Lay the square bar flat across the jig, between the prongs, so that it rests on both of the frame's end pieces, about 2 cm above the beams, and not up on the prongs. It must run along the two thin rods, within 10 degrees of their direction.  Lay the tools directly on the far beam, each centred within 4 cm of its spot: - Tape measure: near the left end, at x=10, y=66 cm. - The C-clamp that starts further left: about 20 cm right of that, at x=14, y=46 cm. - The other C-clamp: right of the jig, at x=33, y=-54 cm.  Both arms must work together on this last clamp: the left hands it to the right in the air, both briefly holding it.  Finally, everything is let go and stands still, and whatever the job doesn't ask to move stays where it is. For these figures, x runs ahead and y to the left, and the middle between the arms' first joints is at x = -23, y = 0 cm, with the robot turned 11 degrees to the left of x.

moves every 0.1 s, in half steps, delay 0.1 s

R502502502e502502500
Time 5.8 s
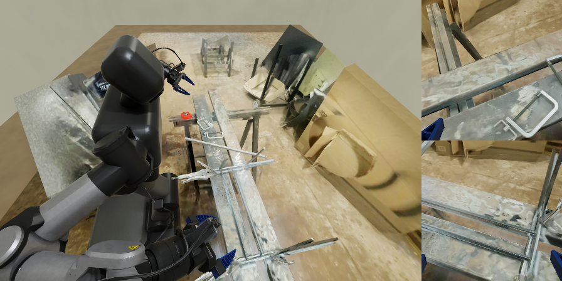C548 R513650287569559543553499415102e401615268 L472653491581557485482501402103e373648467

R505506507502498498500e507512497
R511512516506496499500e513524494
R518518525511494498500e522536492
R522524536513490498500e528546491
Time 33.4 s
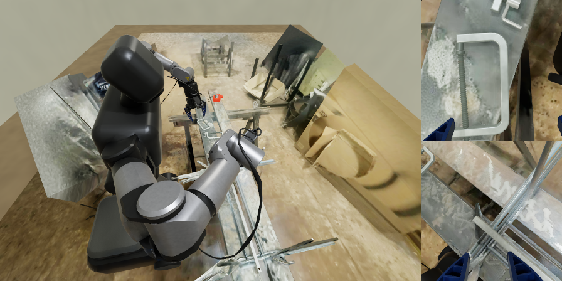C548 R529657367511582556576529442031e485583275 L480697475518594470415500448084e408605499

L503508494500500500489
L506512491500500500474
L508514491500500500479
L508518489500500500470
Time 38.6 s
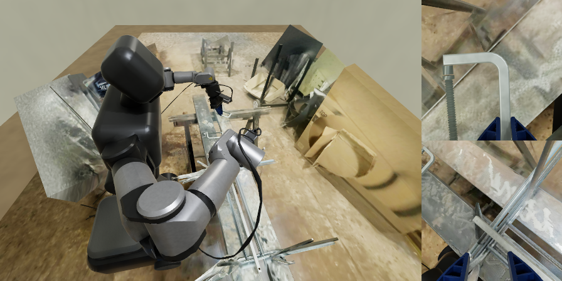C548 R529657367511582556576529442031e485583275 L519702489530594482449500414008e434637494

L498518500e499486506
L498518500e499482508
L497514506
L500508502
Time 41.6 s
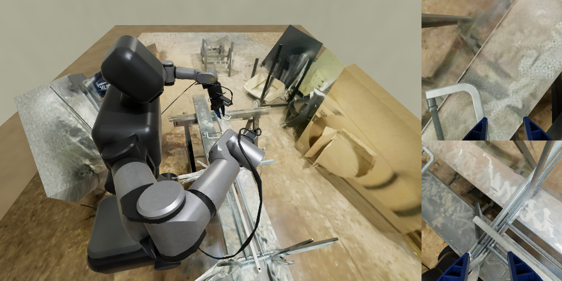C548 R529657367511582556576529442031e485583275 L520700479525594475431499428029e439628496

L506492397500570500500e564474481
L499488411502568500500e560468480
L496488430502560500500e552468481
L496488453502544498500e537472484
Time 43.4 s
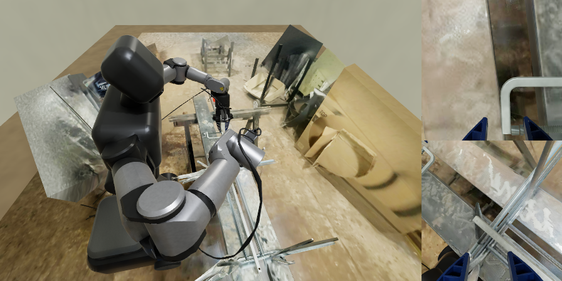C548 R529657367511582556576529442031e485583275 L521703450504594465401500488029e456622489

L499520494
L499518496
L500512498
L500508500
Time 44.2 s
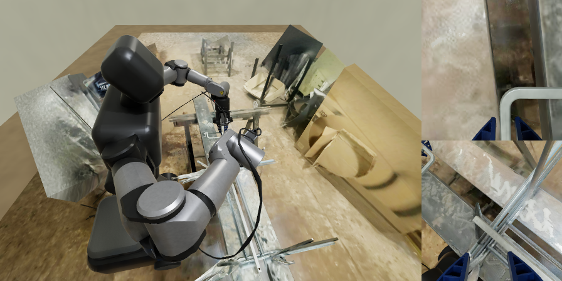C548 R529657367511582556576529442031e485583275 L521707448504594466401500487012e457624488

L500500502500500500493
L500500502500500500493
L500500502500500500493
L500488502
L500476500
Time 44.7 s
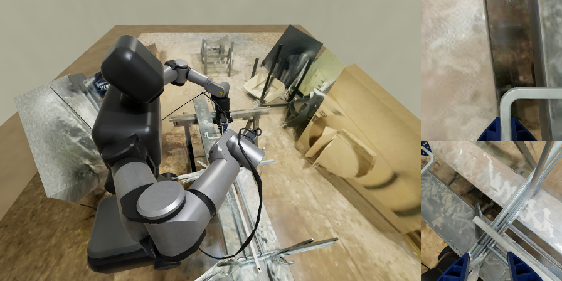C548 R529657367511582556576529442031e485583275 L520707448504594466401499487008e457623489

L500468498
L503466496
L502476498
L503488496
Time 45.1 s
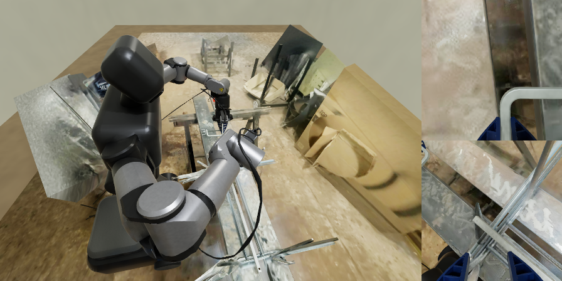C548 R529657367511582556576529442031e485583275 L520702448504594466401499487008e457621489

L500496498
L500496498
L500496498
L500496498
L502498498
hold
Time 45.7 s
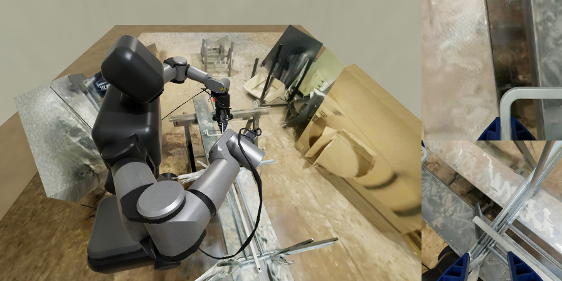C548 R529657367511582556576529442031e485583275 L520701448504594466401500487008e457620489

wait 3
L501500494500498500493e502500498
L506496477497494504493e514498492
L512488453494488509493e530494481
L520480434493484515493e544490469
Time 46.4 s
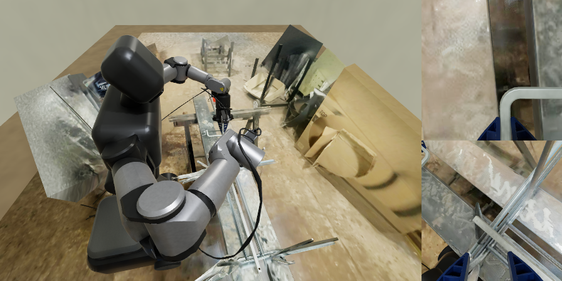C548 R529657367511582556576529442031e485583275 L521700445503593464401497483008e459620488

L522474421493480519493e554486459
L524468409494476521493e560478447
L525460403498474522493e564468438
L523454401504472523493e563460428
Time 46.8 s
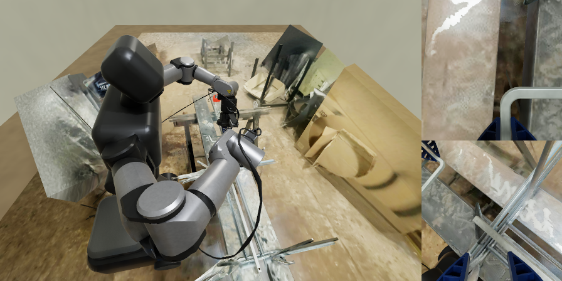C548 R529657367511582556576529442031e485583275 L525695428495591460408481467008e470616479

L523450404508472524493e561452419
L520446410512470522493e554446414
L520444418517468517493e542440412
L519444426518468513493e531440412
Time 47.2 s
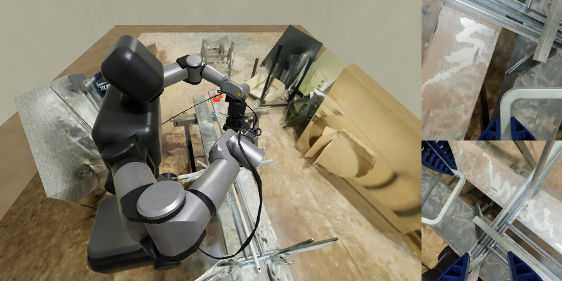C548 R529657367511582556576529442031e485583275 L529684408488592463424468444008e481607462

L517444436521468510493e521442414
L517448446521470506493e512446421
L514452454518474501493e504452430
L512460466514478498493e499460445
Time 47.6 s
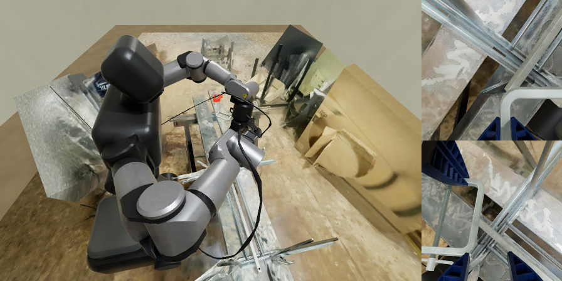C548 R529657367511582556576529442031e485583275 L532673395489596473442472424008e486596446

L510468475511484498493e497472457
L508482487506490499493e499484473
L503494494e500494490
L502500500
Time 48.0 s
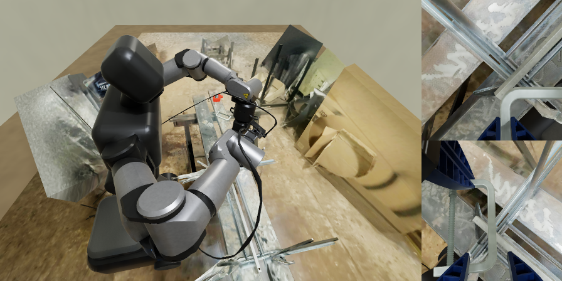C548 R529657367511582556576529442031e485583276 L534668390492597478450477416008e485590438

hold
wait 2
R501508504500498502495
R505516507500498502495
R505518507
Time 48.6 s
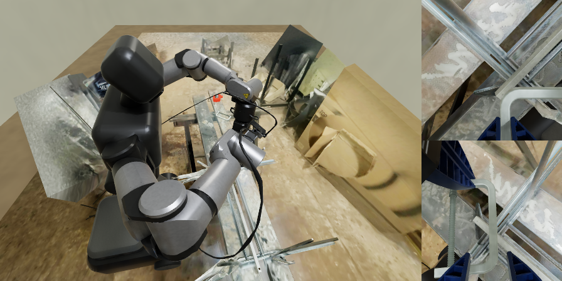C548 R529657368510582556577529443029e486583276 L534668390492597479451477416008e485590437

R505518505
R503516505
R503514505
R503512505
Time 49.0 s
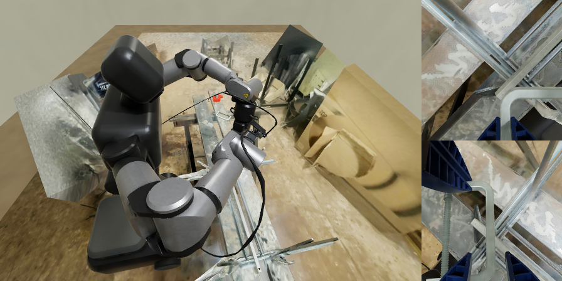C548 R530660369509583556577530443027e488584278 L534668390492597479451477416008e485590437

R503512505
R501512504
R501510504
R501510504
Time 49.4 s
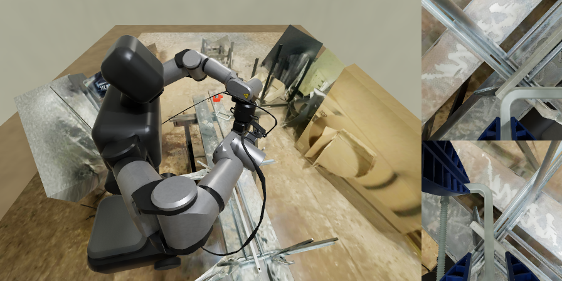C548 R531662370509583556577530443027e489585279 L534668390492597479451477416008e485590437

R502508502
R500508502
R502508502
R502508502
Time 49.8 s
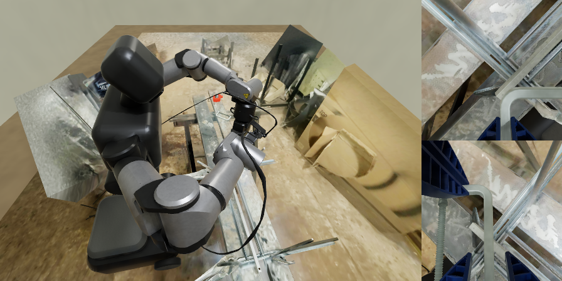C548 R531664371509583556577530443027e490585279 L534668390492597479451477416008e485590437

R502508502
R501508504
R501510504
R502510502
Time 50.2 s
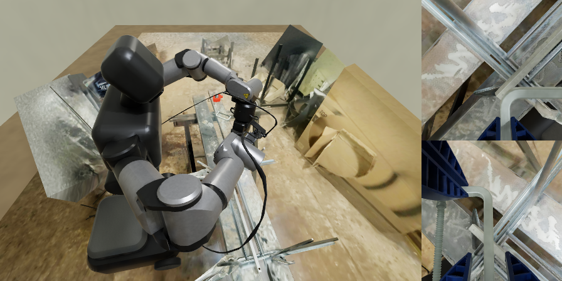C548 R531665372509582556577530443027e491585280 L534668390492597479451477416008e485590437

R500506500
R500504500
R500504502
R500504502500500500472
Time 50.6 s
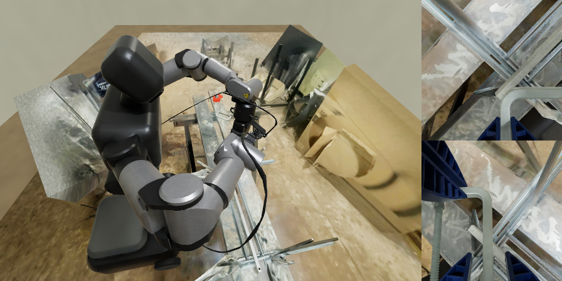C548 R531666372510583556577530443027e491586281 L534668390492597479451477416008e485590437

R500504500500500500472
R500502498500500500487
R500502498500500500493
R500502498500500500493
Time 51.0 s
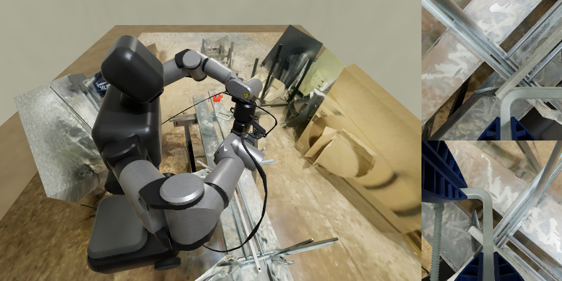C548 R532666373510582556577530443008e491586281 L534668390492597479451477416008e485590437

R498502498500500502493
hold
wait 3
L500500500500500500521
L500500500500500500521
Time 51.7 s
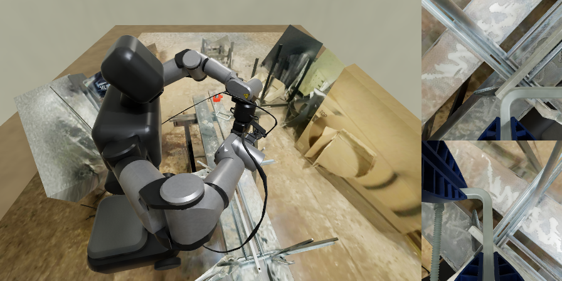C548 R531666372509582556577530443008e491586281 L534668390492597479451477416011e485590437

L500500500500500500515
R503498505
R503498505
hold
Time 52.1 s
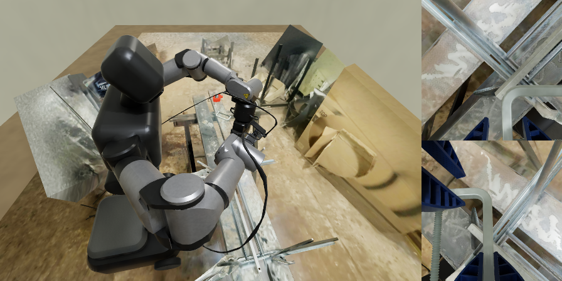C548 R531667372509583555576530443008e492586281 L534668390492597479451477416027e485590437

hold
L501488504500500500517
L501476506500500500517
L503468505500500498509
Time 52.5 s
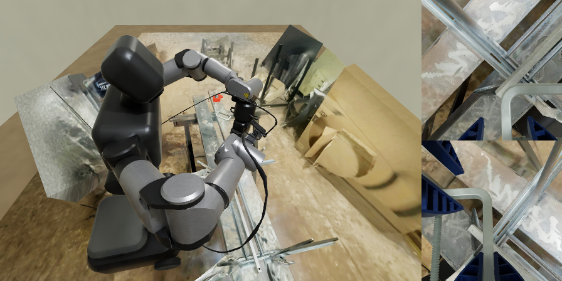C548 R531667372509583556576530443008e492586281 L534667390491597479450477416039e485590437

L503472505
L503472505500500500516
L503470507500498500516
L503470505500498500509
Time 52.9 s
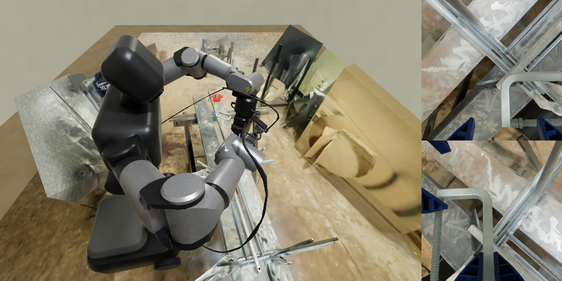C548 R531667372509583556576530443008e492586281 L534661392492597479450478416055e485588437

L503474505e500500502
L504484503
hold
hold
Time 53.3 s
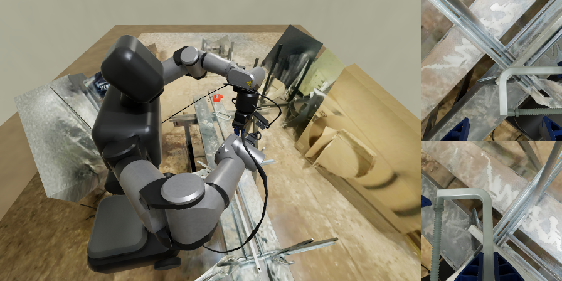C548 R531667372509583556576530443008e491586281 L535657392492597479450478416059e484587437

hold
R510500488500504498493e493502493
R540502456503516494493e480506474
R575508409506532491493e460510452
R600512357504544487493e438512438
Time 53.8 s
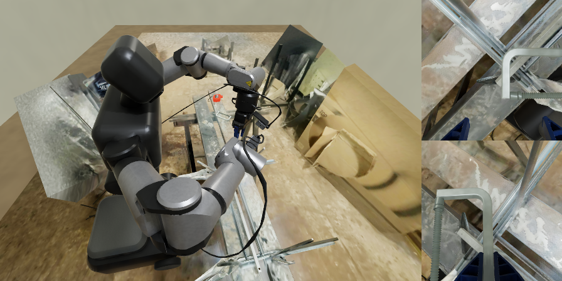C548 R537666367516581556573529438008e488586277 L535657392492597479451478416059e484587437

R605518303501554482493e418510433
R595518257496560479493e402504434
R566514223489562480493e392496445
R534504212483560479493e389488458
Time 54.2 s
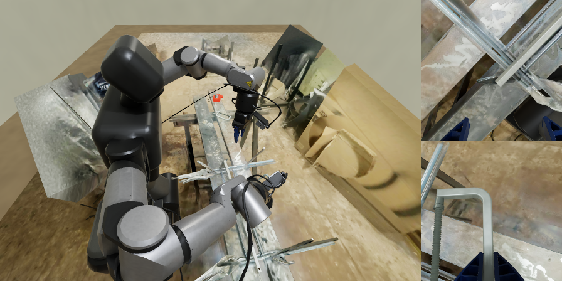C548 R558669325547576544548519414008e472588265 L535657392492597479451478416059e484587437

R504492223479552480493e395482474
R477486259480544486493e409480486
R468482312482534489493e430480496
R473488386487520494493e456486498
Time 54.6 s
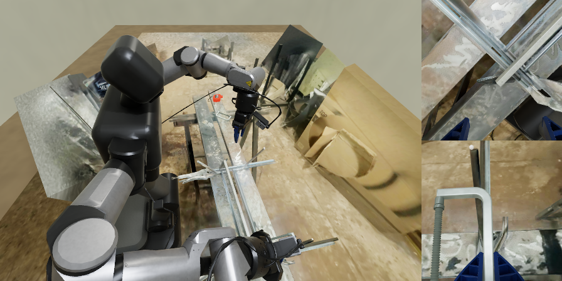C548 R559666273568572514517502402008e452585259 L535657392492597479451478416059e484587437

R486496455494508499493e482494501
R496498489
hold
hold
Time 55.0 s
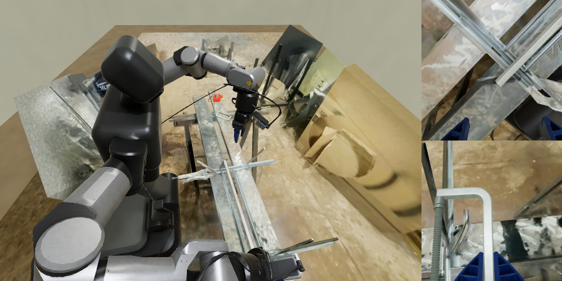C548 R556665263570572507511498401008e448583259 L535657392492597479451478416059e484587437

hold
R506506491500502500493e508500501
R524524476502508500493e534504502
R546552459502514502493e568516506
R557580443502518502493e590532508
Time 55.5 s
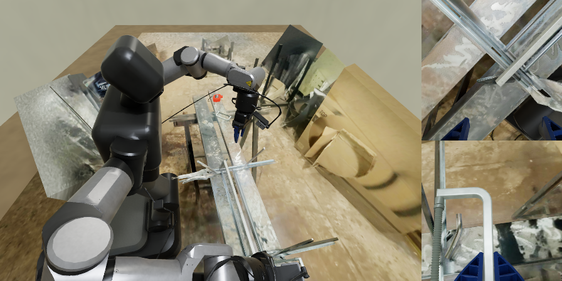C548 R560668259570571504507499400008e453585260 L535657392492597479451478416059e484587437

R556604433502522502493e596554511
R542622424500526502493e587572511
R523624429500526500493e569580512
R502610440500522502493e545574510
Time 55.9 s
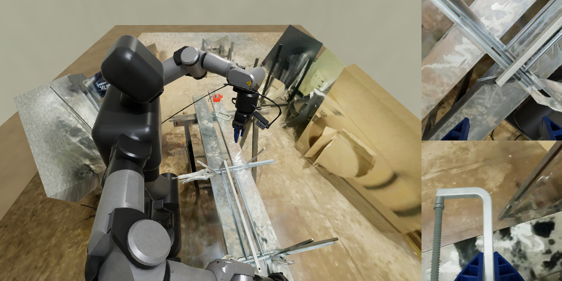C548 R571688246570571493490500400008e470595262 L535657392492597479451478416059e484587437

R495572461500514502493e523550506
R497530483e508522501
R501506496
hold
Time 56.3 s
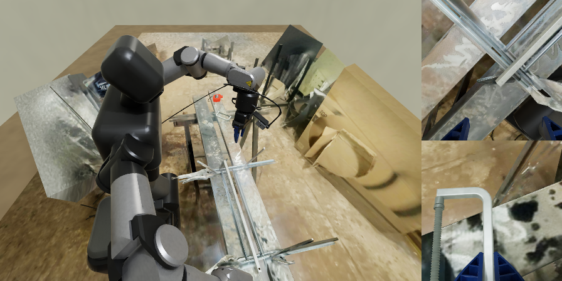C548 R571700239569571487482500402008e475604263 L535657392492597479451478416059e484587437

hold
hold
R500512500
R500524500
R498520500
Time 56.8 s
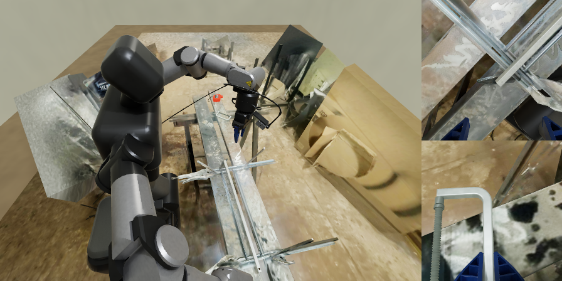C548 R571702239569571487482500402008e475605263 L535657392492597479451478416059e484587437

R498518500
R500522498
R498520500
R498510500
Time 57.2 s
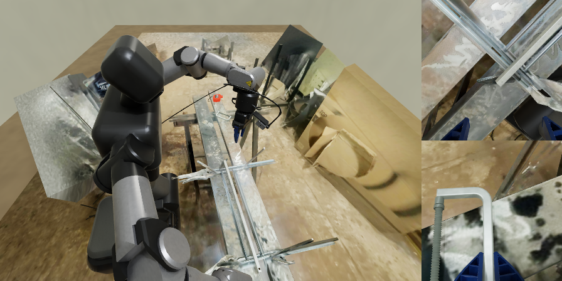C548 R571706239569571488482500402008e476609263 L535657392492597479451478416059e484587437

R498502500500500500521
R500502500500500500521
R498502500500500500515
hold
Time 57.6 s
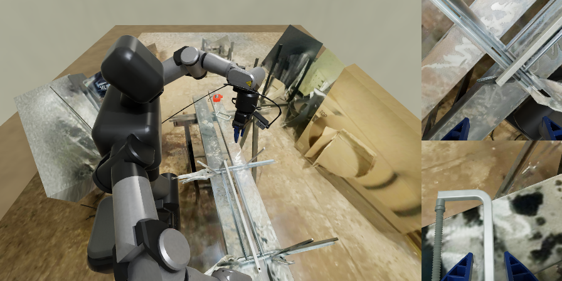C548 R571706239569571487482500402026e475610263 L535657392492597479451478416059e484587437

hold
hold
hold
R496490501500500500516
R493478503500500500516
